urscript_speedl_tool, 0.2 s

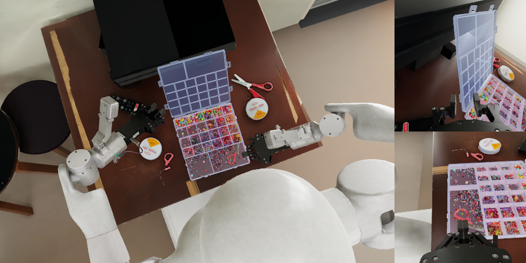R 143 1063 108, -83 50 -25, -28 0 96, 0. L -116 1012 226, 67 34 66, 74 -41 -53, 28. Camera 1108, 0 99 16, 100 0 0

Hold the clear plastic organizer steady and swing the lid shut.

speedl(in_tool([0.000, 0.000, 0.000, 0.00, 0.00, 0.00]), a=5) # right
rq_move(255) # right
speedl(in_tool([0.004, 0.007, 0.015, -0.03, -0.03, 0.02]), a=5) # left
rq_move(154) # left
